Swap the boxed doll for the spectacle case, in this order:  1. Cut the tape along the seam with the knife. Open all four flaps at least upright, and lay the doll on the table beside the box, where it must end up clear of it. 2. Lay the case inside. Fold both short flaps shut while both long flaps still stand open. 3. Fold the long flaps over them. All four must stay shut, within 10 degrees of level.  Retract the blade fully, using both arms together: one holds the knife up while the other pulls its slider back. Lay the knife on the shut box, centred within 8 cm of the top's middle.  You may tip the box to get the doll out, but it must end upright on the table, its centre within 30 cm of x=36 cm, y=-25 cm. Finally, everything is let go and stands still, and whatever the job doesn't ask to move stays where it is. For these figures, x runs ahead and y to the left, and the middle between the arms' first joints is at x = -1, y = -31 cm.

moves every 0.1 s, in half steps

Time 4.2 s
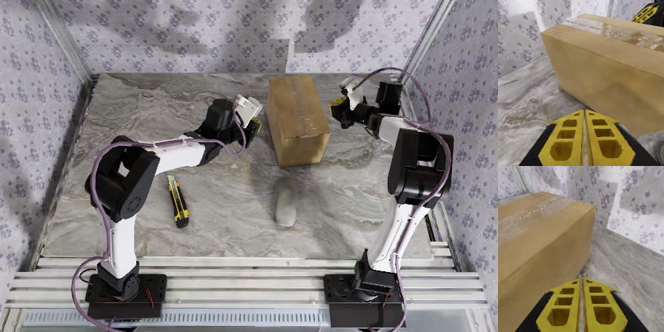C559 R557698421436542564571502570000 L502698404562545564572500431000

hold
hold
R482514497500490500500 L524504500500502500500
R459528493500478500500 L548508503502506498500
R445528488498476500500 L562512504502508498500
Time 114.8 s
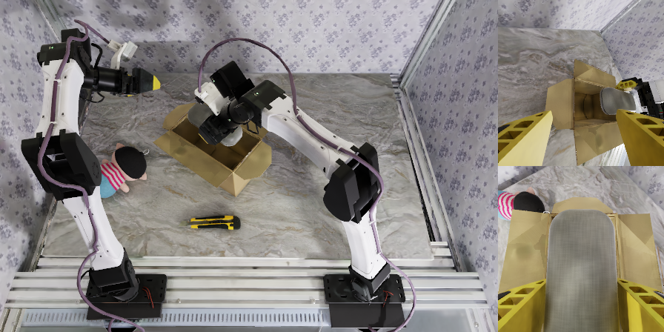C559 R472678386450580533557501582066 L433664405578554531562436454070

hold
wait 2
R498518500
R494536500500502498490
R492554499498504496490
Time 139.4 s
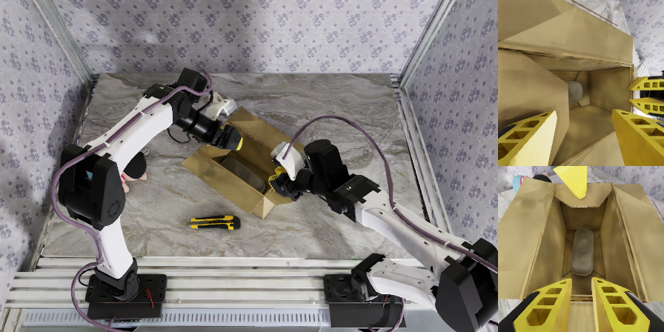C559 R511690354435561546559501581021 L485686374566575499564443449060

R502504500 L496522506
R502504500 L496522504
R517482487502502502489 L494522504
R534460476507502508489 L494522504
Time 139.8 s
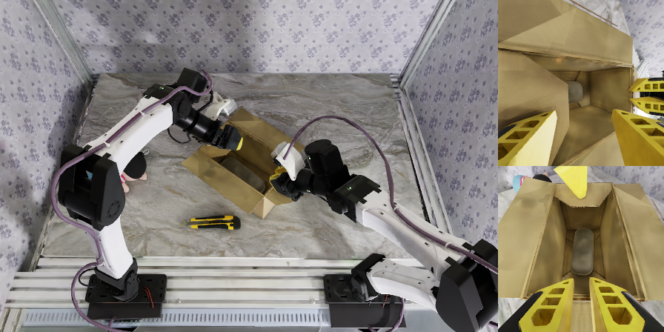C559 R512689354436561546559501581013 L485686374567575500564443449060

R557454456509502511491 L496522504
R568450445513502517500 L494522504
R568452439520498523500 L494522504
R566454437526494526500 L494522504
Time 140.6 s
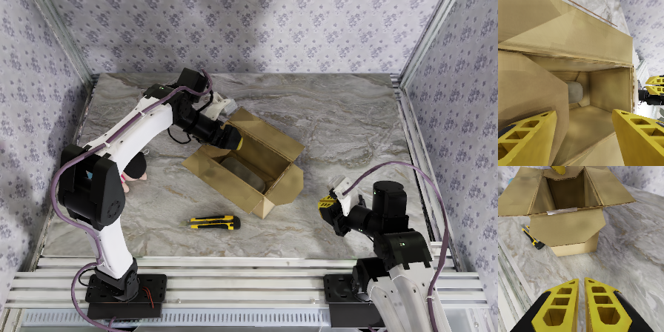C559 R540696335437555554568507573004 L485686374567575500564443449060

R456556503523476510500 L494522504
R454544527533484512500 L494522504
R463490545543490513500 L494522504
R474446556545498513500 L494522504
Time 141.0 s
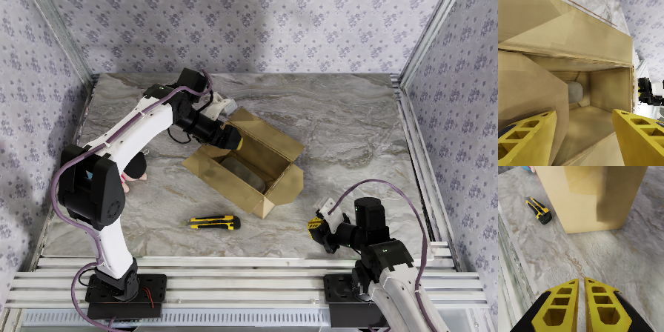C559 R535715331432559544561512578004 L485686374567575500564443449060

R467416571545502513500 L494522504
R455418573541500513500 L494522504
R443422576537500513500 L494522504
R442416586537504515500 L494522504
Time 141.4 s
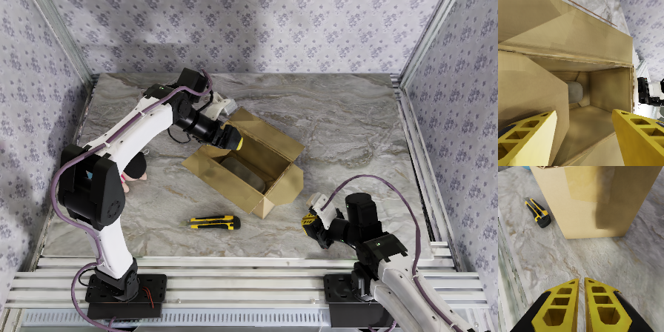C559 R531716333432560542559511580004 L485686374567575500564443449060

R440406592541508517500 L494522504
R435396597543508519500 L494522504
R444386590546508523500 L494522504
R454382583546508525500 L494522504
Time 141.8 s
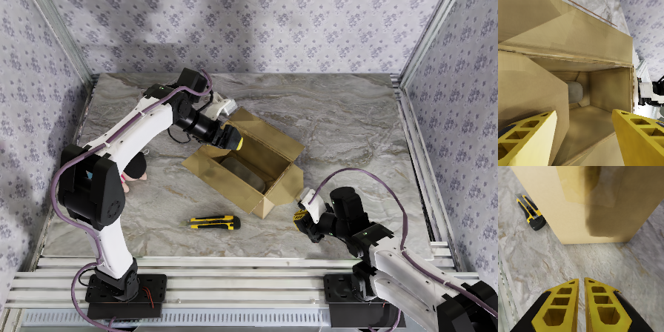C559 R527718338434563542560509580004 L485686374567575500564443449060

R465366569544506525500 L494522504
R468352558542504525500 L494522504
R470338552538502523500 L494522504
R475344542531502520500 L494522504
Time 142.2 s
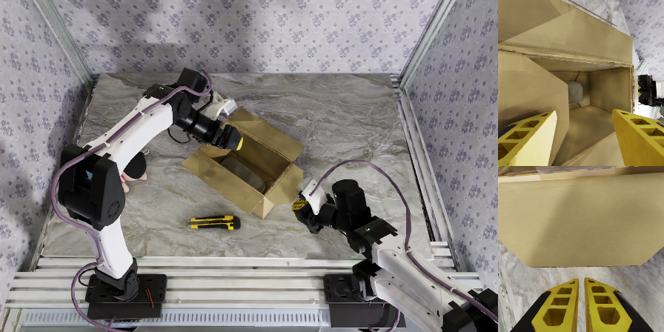C559 R526707342433557547560505579004 L485686374567575500564443449060

R474358534525502516500 L494522504
R474368532521502515500 L494522504
R472372532521502513500 L494522504
R468368534521502515500 L494522504
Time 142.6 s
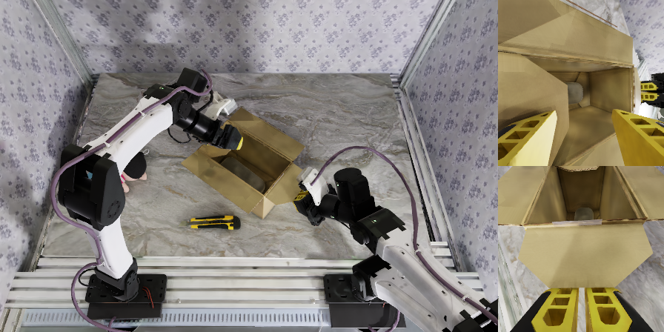C559 R525698343434558547561505579004 L485686374567574500564443448060

R461366541523500514500 L494522502
R455364545525502516500 L494524502
R461386541523502516500 L492522503498496506500
R470406532523502516500 L492522503498496506500
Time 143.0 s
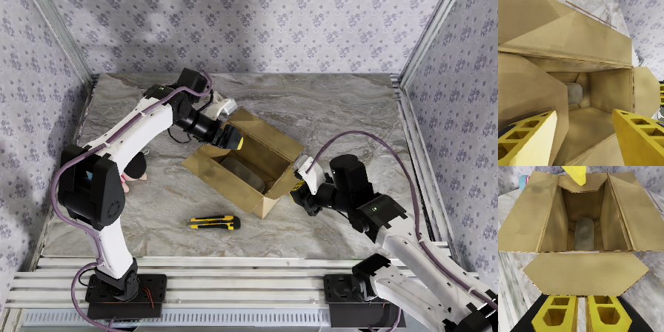C559 R522690346434560546560505580004 L485686374567574500563443448060

R478420528523504516500 L492522503498496506500
R478418528525502518500 L492522503498498506500
R476416530527502520500 L492522503498498506500
R474414530527502520500 L492522503498498506500
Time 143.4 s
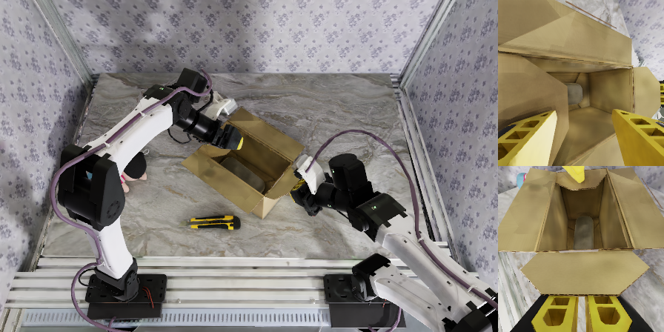C559 R522690346435560546561505579004 L485686374567574500563443448060

R476420528527500518500 L492522503498498506500
R480430525525500516500 L492522503498498506500
R486446523521500515500 L492522503498498506500
R489458517517500511500 L492522503498498506500
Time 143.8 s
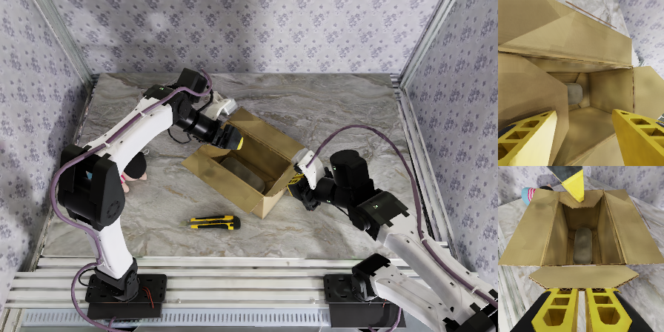C559 R520684348433555550561503579004 L485686374567574500563443448060

R491468513515500509500 L492522503498498506500
R493476511511500507500 L492522503498498506500
R494484506508500503500 L492522503498498506500
R498494504 L492522503498498506500
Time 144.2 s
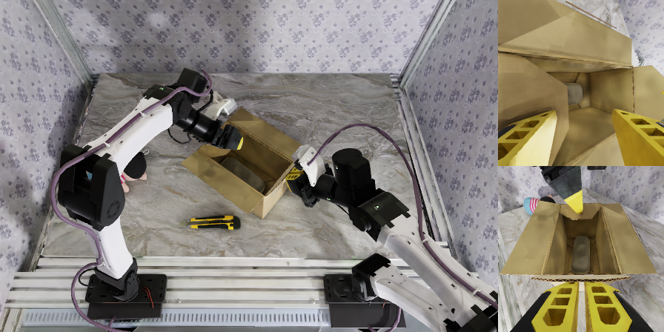C559 R519680349431549552561501579004 L485686374567574500563443448060

L492522503498498506500
L492522503498498506500
R502504500 L492522503498498506500
R502504500 L492522503498498506500
R502504500 L492522503498498506500
R502504500 L492522503498498506500
R502504498 L492522503498498506500
R502504498 L492522503498498506500
R502504498 L492522503498498506500
R500504498 L492522503498498506500
R500504498 L492522503498498506500
R487502509 L492522503498498506500
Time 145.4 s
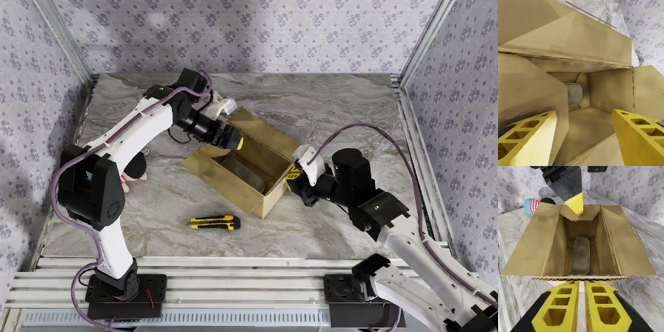C559 R519680349431549553561501579004 L485686374567574500563443448060

R471498522 L492522503498498506500
R456500533498500498500 L492522503498498506500
R449502542498500498500 L492522503498498506500
R453512541 L492522503498498506500
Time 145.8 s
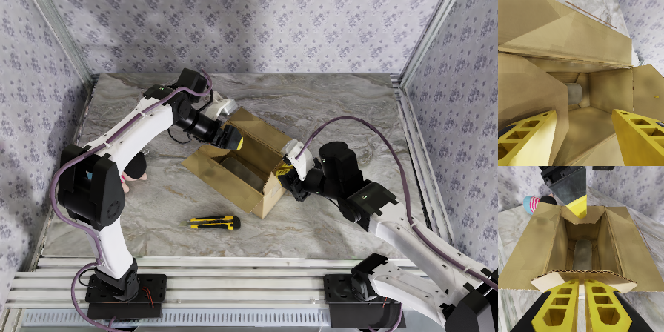C559 R513681353431552550559500581004 L485686374567574500563443448060

R457518541 L492522503498498506500
R462522537500504504500 L492522503498498506500
R466530532500504504500 L492522503498498506500
R478534524502504506500 L492522503498498506500
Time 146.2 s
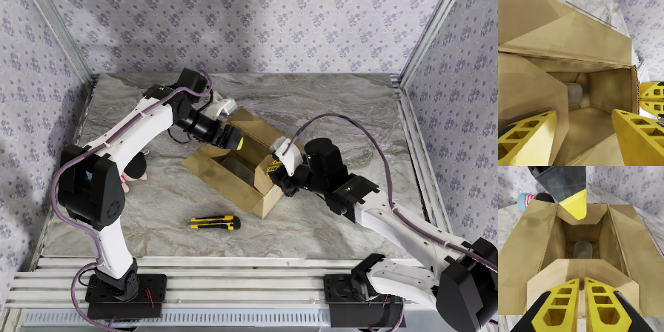C559 R508685357431553550559500580004 L485686374567574500563443448060

R485542515502504506500 L492522503498498506500
R494556506 L492522503498498506500
R498572500 L492522503498498506500
R500560498494502498500 L492522503498498506500
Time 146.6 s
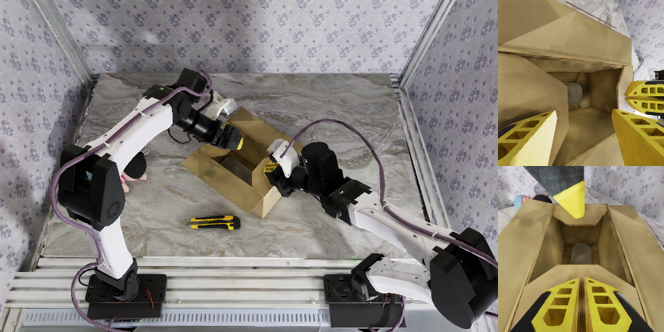C559 R506689359431549552560499580004 L485686374567574500563443448060

R500544498494502498500 L492522503498498506500
R500532496494502498500 L492522503498498506500
R502534494492502499500 L492522503498498506500
R502536494492502497500 L492522503498498506500
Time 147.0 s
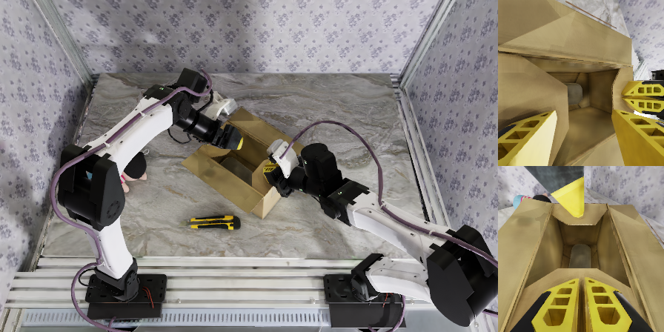C559 R506690360430548553560499580004 L485686374567574500563443448060

R503538492492502497500 L492522503498498506500
R504532494492500497500 L492522503498498506500
R505530492492500497500 L492522503498498506500
R505530492490500495500 L492522503498498506500
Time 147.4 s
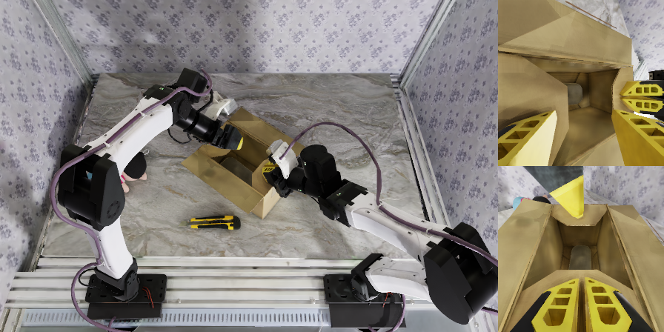C559 R505690360430547554561499580004 L485686374567574500563443448060

R507530489490500495500 L492522503498498506500
R507530489489500493500 L492522503498498506500
R507530489491500493500 L492522503498498506500
R519498481491500493500 L474496502498498506500
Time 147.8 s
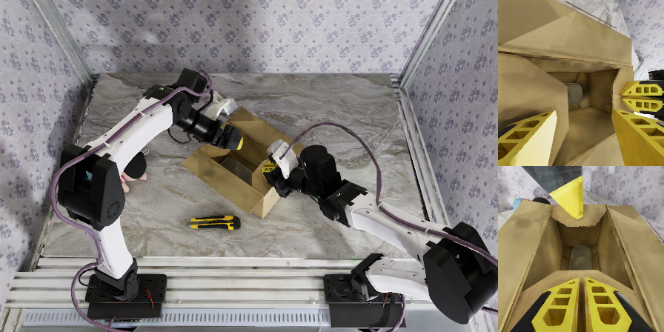C559 R505690360430546554561500579004 L485686374567574500563443448060

R530466472491498493500 L454470499498498506500
R542436471485498493505 L440456478511496507492
R549408479484498495505 L431440461525492506492
R540404525472492504521 L439442430542490505484
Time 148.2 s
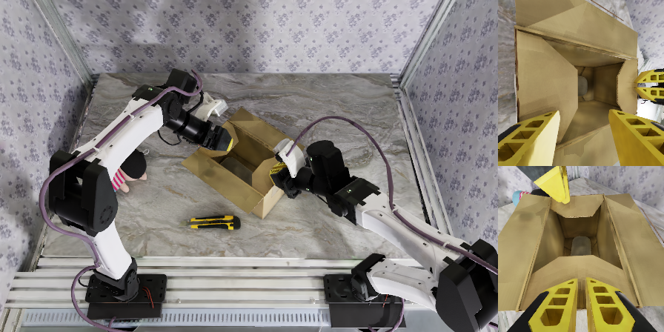C559 R511686358433555550563505578011 L477684370564577504567447449051

R528406562461486511519 L452446415558490504488
R518426583451480515528 L462456422568488503482
R508444578443474518518 L473464434572484503488
R504450558443472520524 L474466444574480503482
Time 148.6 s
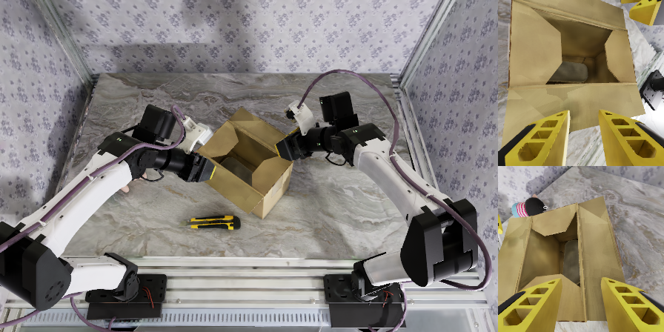C559 R516680375432565533563529572046 L470681351561575527570466437028

R504436550449474522515 L468464448574478501488
R503436542455476521521 L469462454574476499484
R507442536457478521513 L467466456574474497490
R506466526455478519517 L480496473562472496493
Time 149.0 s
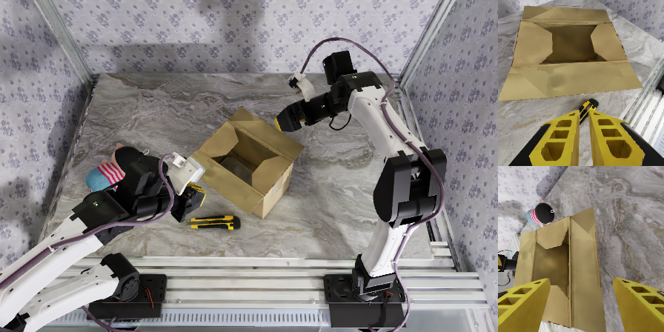C559 R517676389426566512556550567072 L467681336560562550570490429008

R508482522453480517511 L487524489552470494500
R502522498455478515508 L499546516537470491500
R498550478459478513500 L508556530527472488500
R495568460463478513500 L519550535523476480500
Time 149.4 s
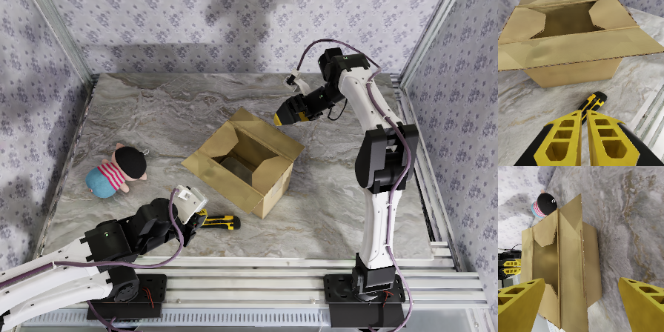C559 R518686392425566490550565557082 L467697333554558561573503432004

R492568469473480512500 L530544532520480477500
R490532479485486513500 L530510526516486475500
R493502484493492515500 L524474526516488475500
R480476469497494514500 L535440542516488471500
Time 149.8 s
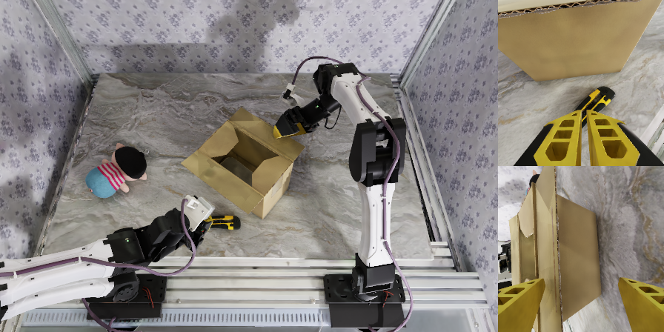C559 R518697390426564480547571553082 L469707334552557564575505434004

R465466452499494512500 L546440553514490475500
R454460439501494510500 L556446560513492479500
R441440438509494509500 L565442566511492481500
R453440459513494509500 L575424567514496475500
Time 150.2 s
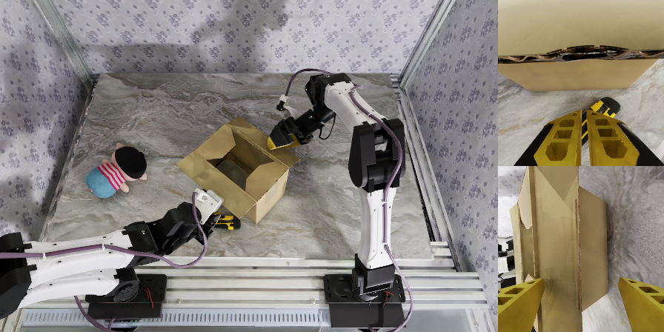C559 R512698380426562473545574550082 L474710340549559565577506437004

R471444484513498509500 L577416567516498473500
R488432503515500507500 L577420567516500475500
R494412502516500505500 L573430563515500479500
R494392500518500503500 L556436548513500481500
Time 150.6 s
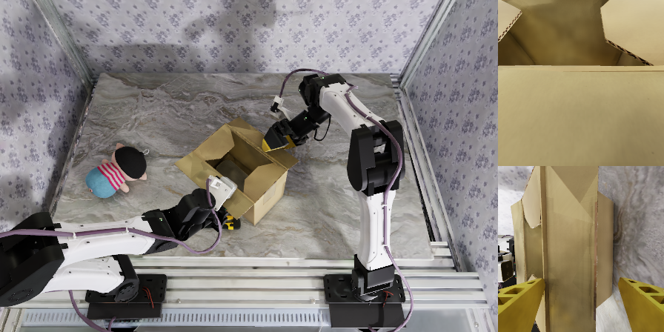C559 R510696379427563474545573552082 L483706347550556566578504438004

R492376495520500501500 L538440533513500481500
R489370481518498499500 L526442524513500481500
R486372469516498499500 L524444522513500483500
R483378461514498497500 L522446523513500483500
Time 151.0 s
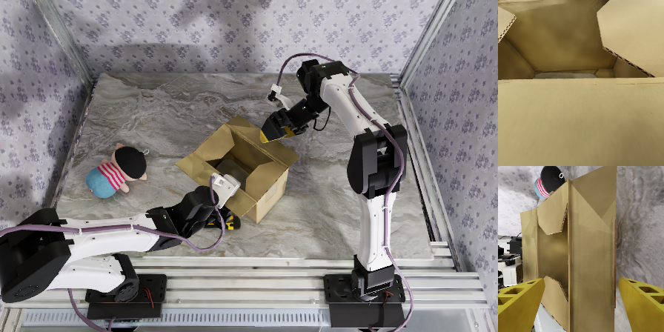C559 R508686380430568479547567557082 L484706348551556566578503437004

R481382451512498497500 L522446523513500483500
R481396453508498501500 L520448523511498483500
R487412459506498504500 L519452519511498485500
R498430470504500506500 L511470511507500491500
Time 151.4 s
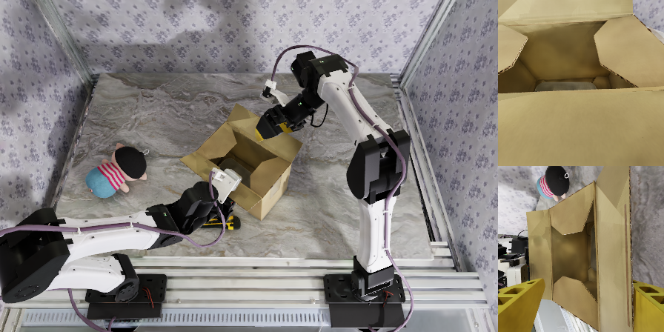C559 R506680377432571480549564559082 L487700350554549568578501437004

R500440478504500506500 L504486506
R501440480507500508500
R499440482507498508500 L496506496
R499444484509498507500 L496508496
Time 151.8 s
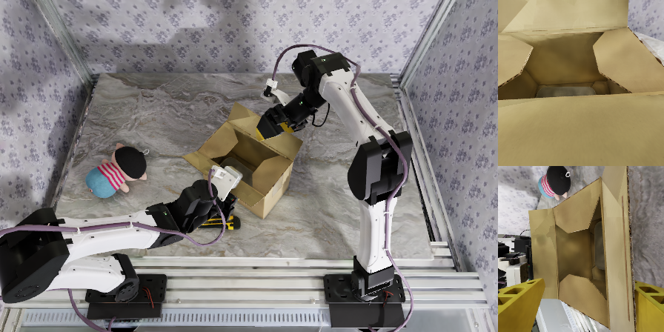C559 R506677376432571480550564559082 L488698351555547569578501437004

R497456490507498508500 L496508496
R495476492502498506500 L496508496
R494494496 L496508496
R494504500 L496508496
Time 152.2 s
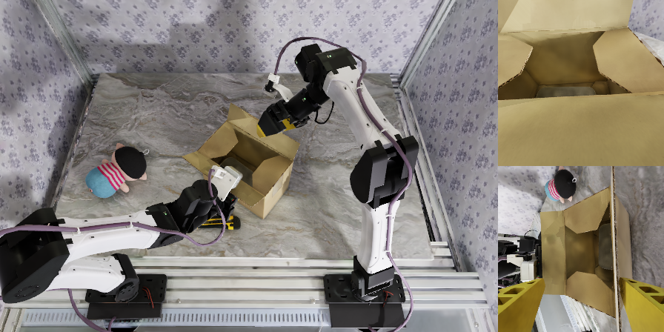C559 R506672374431570482548563561082 L488698351555547569578501437004

R496506502 L496508496
R496506502 L496508496
R498506502 L496508496
R498508504 L496508496
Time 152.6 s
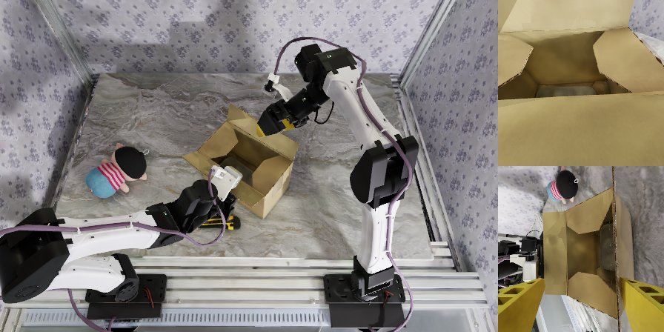C559 R506671374430569481547564561082 L488698351555547569578501437004

R498508504 L496508496
R500508504 L496506498
R500508504 L498504498
R500508504
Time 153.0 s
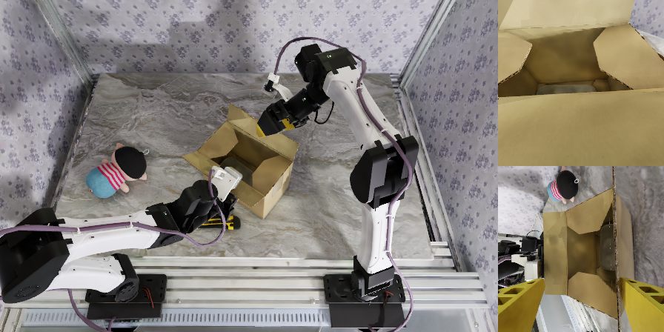C559 R506671374430569481547564561082 L487699351555548569578501437004

R500508504
R500508504
R500508504
R500508504
R500508504
R500506502
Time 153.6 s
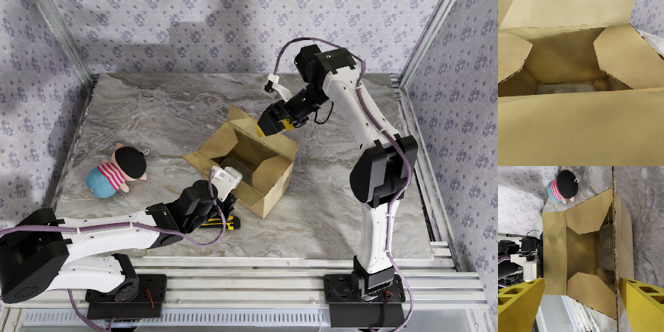C559 R506672374430569481547564561082 L487699351555548569578501437004

R500504502
hold
hold
R489500487504500498500
R478500473506502496500
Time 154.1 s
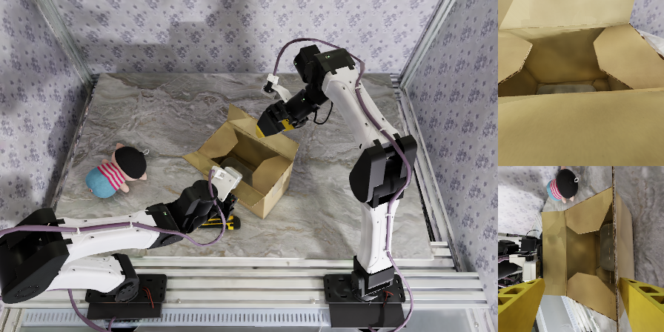C559 R505673374431569480547564560082 L487699351555548569578501437004

R471504460510502493494
R471492456516504493494
R477490464522504494478
R482498475520506495481
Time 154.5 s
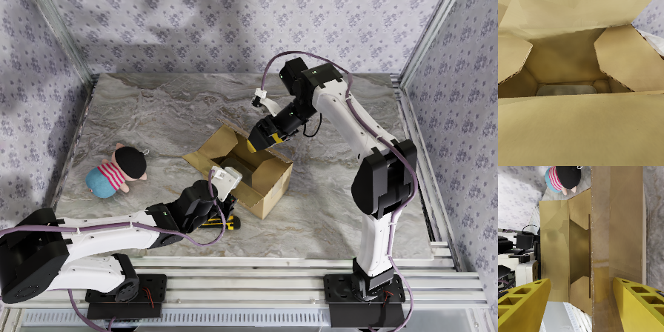C559 R499677366433572479547562562064 L487699351555548569578501437004

R493518490516506495472
R500532504512508495482
R507532514512508495481
R509526515514506497490
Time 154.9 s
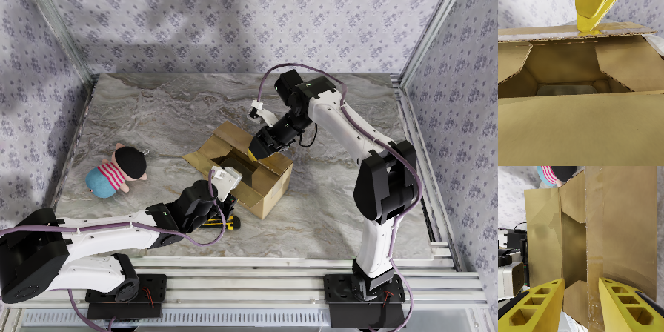C559 R498685364435573479549562562035 L487699351555548569578501437004

R511522519516506499486
R513524519514506499491
R515526519514506497487
R517536519510504495491
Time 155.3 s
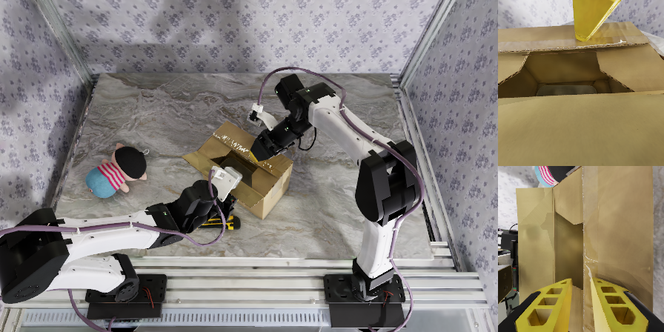C559 R498688365433572481548561564017 L487699351555548569578501437004

R517534515508504495495
R517530513506504494500
R515530511507504491500
R515530511505504490500
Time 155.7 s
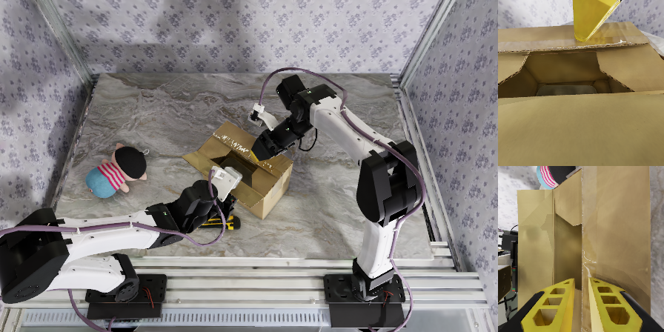C559 R498688365432571482547561564014 L487699351555548569578501437004

R515530511505504490500
R517530511505504490500
R517530513505504490500
R517530511505504490500
R517532513505504490495 L488482501
R519534515505504490495 L476462502
